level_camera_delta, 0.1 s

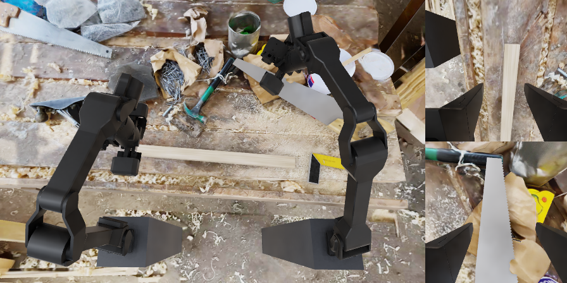R 180 786 503, -32 87 37, 52 -16 84, 73. L -205 749 235, 1 100 0, 8 0 100, 48. Camera 895, 0 95 32, 100 1 0

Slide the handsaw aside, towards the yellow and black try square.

R500500500500500500501 L500500500500500500502
